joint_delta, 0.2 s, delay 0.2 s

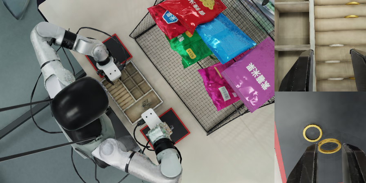R joints -107 -81 118 -43 56 51 19, 183 -176 45, 5 3 -100, 100 -5 5, 18. L joints -46 86 -62 -34 -40 18 -39, 172 87 50, -3 -62 -78, -100 4 0, 29. Camera 74 -173 1220, 12 15 -98, 79 -61 0

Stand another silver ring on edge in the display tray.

R522517430464630427413495 L372496512454502709430508
